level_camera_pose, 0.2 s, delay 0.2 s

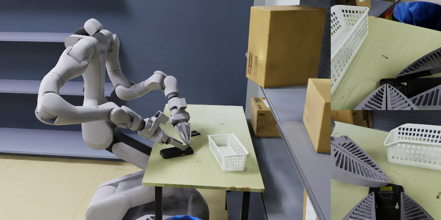R 77 774 1619, 76 57 31, 38 -1 -92, 40. L 108 766 1643, 26 66 -70, -94 0 -35, 0. Camera 813, 0 34 94, 100 0 0
R519693655576557531538499408040 L527692661526566430406500465000

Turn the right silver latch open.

R518692655575558531538500408081 L527693662525567431406499465000
